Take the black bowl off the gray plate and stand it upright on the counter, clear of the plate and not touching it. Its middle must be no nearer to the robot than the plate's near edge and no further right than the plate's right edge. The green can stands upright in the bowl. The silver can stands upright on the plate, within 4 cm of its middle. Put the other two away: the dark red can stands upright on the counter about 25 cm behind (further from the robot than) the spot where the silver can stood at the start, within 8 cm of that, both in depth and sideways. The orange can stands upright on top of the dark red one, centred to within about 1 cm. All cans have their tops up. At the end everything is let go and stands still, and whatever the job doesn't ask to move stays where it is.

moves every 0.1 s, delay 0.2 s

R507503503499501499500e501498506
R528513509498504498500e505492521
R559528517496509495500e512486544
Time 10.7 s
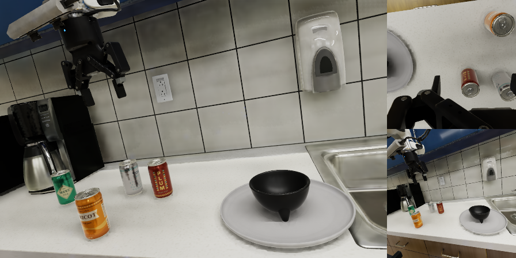C510 R454503376508600505408505539088e430421257

R593545524494513492500e522482569
R618564524491515491500e535481590
R590552520492512494500e531486575
R595561514491511494500e541493582
R597566507491511493500e547501581
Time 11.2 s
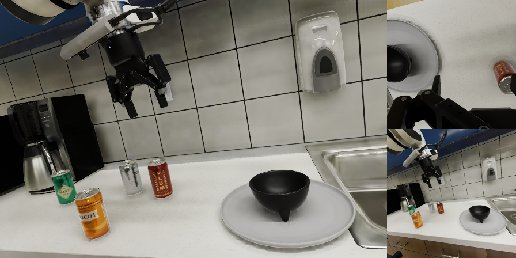C510 R483518380516599497415516550088e436418272

R603573497491510492500e552507579
R594572491491509494500e552512571
R570556492493507496500e542513555
R542533499496504497500e526510535
R521512506499502497500
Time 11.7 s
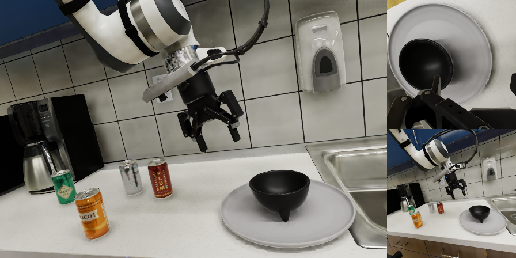C510 R515543376522596483423527557088e449418295

R510499508
R507494507
R505494505
R504495504
R503496503
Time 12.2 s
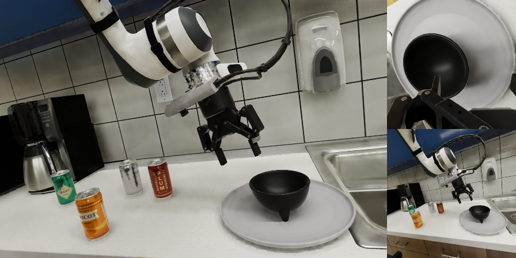C510 R519547377522596482424529558088e455420302

R502497502
hold
hold
hold
hold
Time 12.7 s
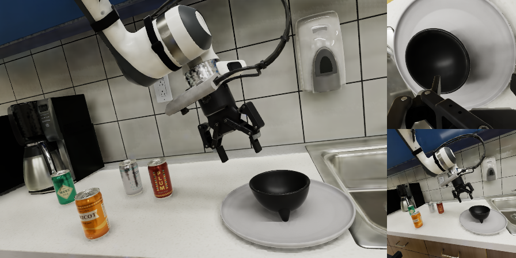C510 R520546378524595482424530558088e455420303

R502510498500500500460
R505519496500500500460
R506527495500500501460
R506531493500500501470
R506530494500500501480
R505524495500500501490
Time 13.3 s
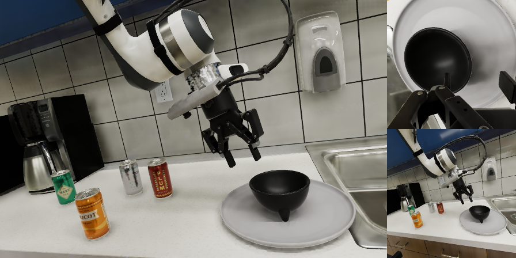C510 R522551377524595482424530558054e456420304

R504519495
R504516495
R504514495
R504514495
R504515495
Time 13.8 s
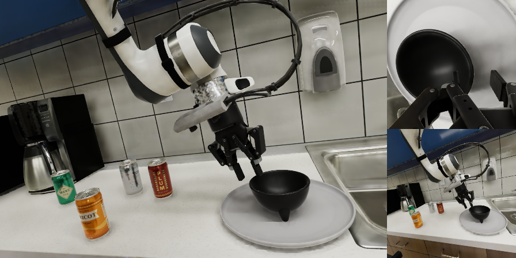C510 R523557377523596483424529558044e459422308

R503515495
R503512495
R502509495
R502507496
R502505496
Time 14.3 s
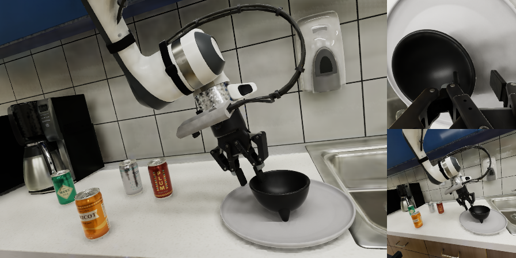C510 R523559376523596483424529558044e460423309

R502505496
R501505496
R501505496
R500504498
R499502499
hold
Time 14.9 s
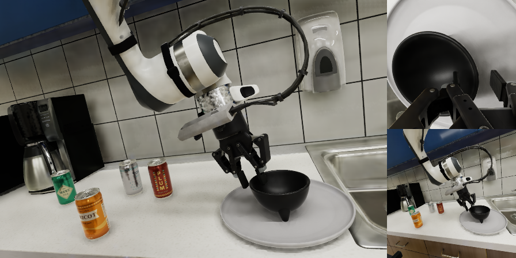C510 R524561375523596483424529558044e461423310

hold
R499499501
hold
hold
hold
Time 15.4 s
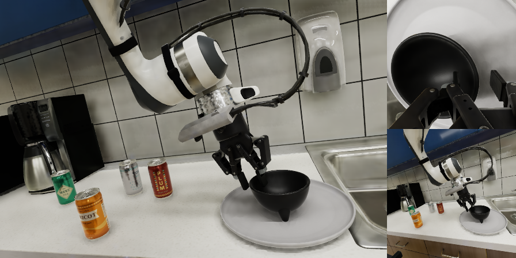C510 R524561375523596483424529558044e461423310

hold
hold
R500499500500500500460
R500499500500500500460
R500499500500500500460
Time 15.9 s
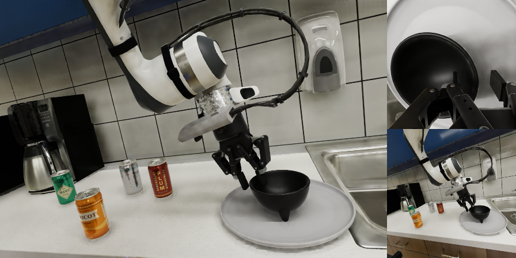C510 R524561375523596483424529558041e461423310

R500499500500500500469
R500499500500500500480
R500499500500500500490
R499500500499500500490
R499500500499500500490
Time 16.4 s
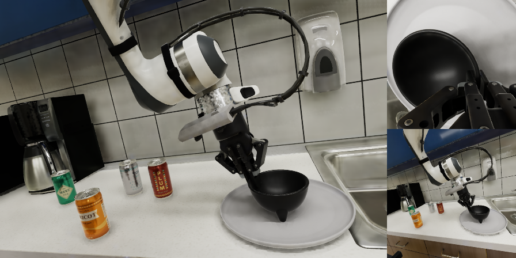C510 R524561375523596483424529558010e460423309

R499493500
R499486499
R492475501
R485465501
R471468504499501500491
R458474506
R449484506500503501491
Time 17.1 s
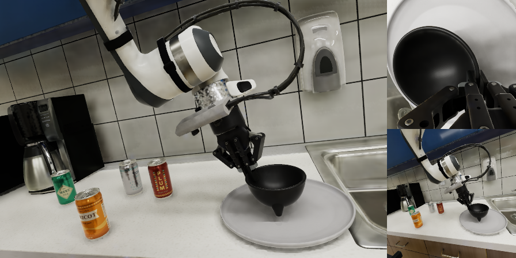C510 R523556376525595483424530558009e458422308

R445492504499503502491
R446495502499504502491
R448496502499504502491
R449496502499504501491
R449495503499504501491
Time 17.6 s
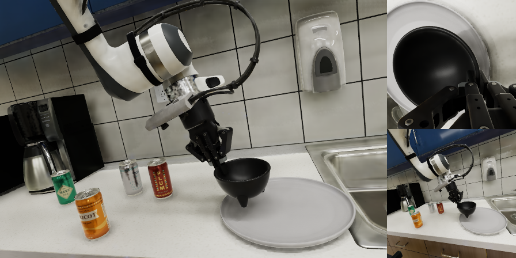C510 R505552381524595483425530559009e452420304

R448495503499504501491
R448495503499504501491
R449495503499504501491
R450495503499504501491
R450495503499504501491
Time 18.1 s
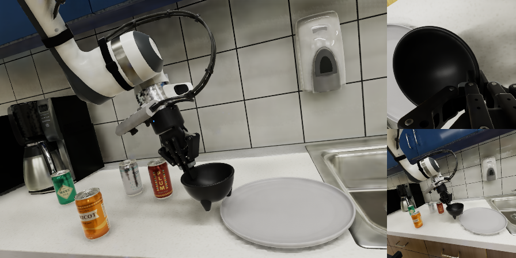C510 R488553384524595482426530561009e448419303

R450495503499503501491
R450495503499503501491
R450494503499503501491
R451497504498504501491
R455499504498504501491
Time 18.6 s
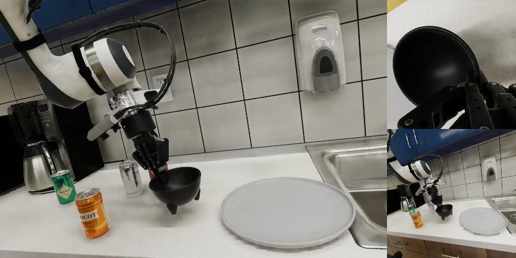C510 R468553387524596482428529563009e445419303

R467500503498503501491
R476507504498503501491
R483512503498503502491
R486515503498503502491
R489516505498502502491
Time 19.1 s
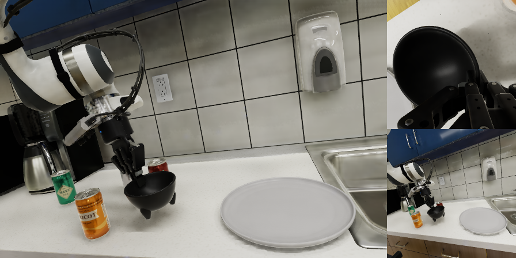C510 R457554387524595482429530564009e443419304

R491515507
R493514508
R495510508
R496509508
R497509508
